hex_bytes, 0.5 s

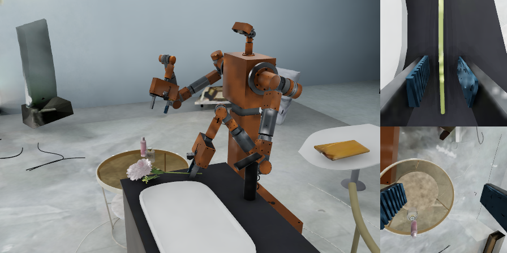R -176 580 1880, -26 90 -35, -77 -42 -49, 88. L 5 688 1312, -41 91 -4, -13 -1 99, 32. Camera 1027, 0 34 94, 100 0 0

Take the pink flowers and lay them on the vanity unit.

8008008008008008000068E18644DF81B8078060F2
